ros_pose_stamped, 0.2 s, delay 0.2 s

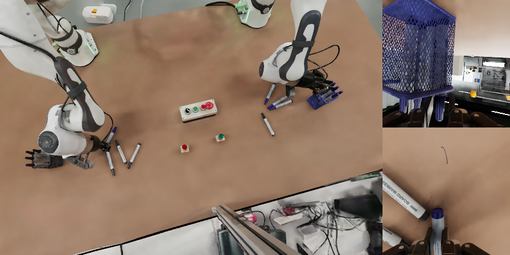R 551 -456 17, -14 11 -98, -59 -81 0, 15. L 556 660 117, 36 92 -17, -93 35 -8, 25. Camera 827 -93 951, -26 7 -96, 24 97 0
right_pose: {position: {x: 0.5513, y: -0.4557, z: 0.0166}, orientation: {x: -0.946, y: 0.311, z: 0.085, w: 0.028}}
right_gripper: {position: 0.0147}
left_pose: {position: {x: 0.5556, y: 0.6600, z: 0.1172}, orientation: {x: -0.456, y: 0.613, z: 0.344, w: 0.547}}
left_gripper: {position: 0.0247}

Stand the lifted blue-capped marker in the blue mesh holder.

right_pose: {position: {x: 0.5416, y: -0.4242, z: 0.0761}, orientation: {x: -0.930, y: 0.358, z: 0.079, w: 0.038}}
right_gripper: {position: 0.0001}
left_pose: {position: {x: 0.5360, y: 0.5981, z: 0.1695}, orientation: {x: -0.457, y: 0.612, z: 0.346, w: 0.545}}
left_gripper: {position: 0.0402}
